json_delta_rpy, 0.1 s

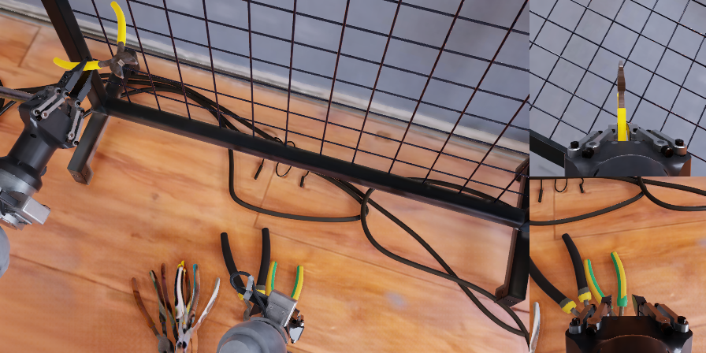R 391 8 62, 45 -14 -88, -32 -95 -1, 28. L 604 326 468, 95 -31 6, -9 -45 -89, 12. Camera 122 15 1254, 40 5 -92, 12 -99 0

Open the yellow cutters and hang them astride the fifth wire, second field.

{"right": {"position": {"x": -1.3, "y": -0.1, "z": -0.9}}, "left": {"position": {"x": 1.2, "y": 2.5, "z": 3.0}, "rotation": {"roll": -0.5, "pitch": 0.0, "yaw": 0.1}, "grip": 0.00}}
